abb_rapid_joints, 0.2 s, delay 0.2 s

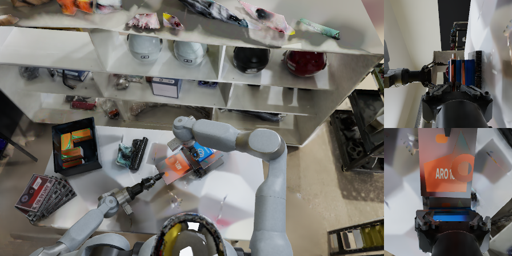R joints 31 86 -88 75 18 -28 -67, 507 12 142, 9 -11 -99, 79 61 0, 86. L joints 88 -36 -7 -95 65 -24 -37, 392 141 135, 58 -82 -1, 1 1 -100, 7. Camera -7 -1 1294, 50 1 -87, 5 -100 1
T_ROB_R: MoveAbsJ [30.8,86.1,-88.4,75.2,18.3,-27.6,-67.0], vmax, fine, tool0;
T_ROB_R: g_MoveTo 86.5;
T_ROB_L: MoveAbsJ [88.4,-35.7,-7.1,-95.4,65.3,-23.6,-37.2], vmax, fine, tool0;
T_ROB_L: g_MoveTo 7.3;

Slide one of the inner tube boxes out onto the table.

T_ROB_R: MoveAbsJ [30.7,87.3,-87.9,75.8,18.6,-29.0,-67.0], vmax, fine, tool0;
T_ROB_R: g_MoveTo 85.1;
T_ROB_L: MoveAbsJ [89.5,-31.4,-5.3,-98.1,69.6,-27.7,-37.7], vmax, fine, tool0;
T_ROB_L: g_MoveTo 0.0;
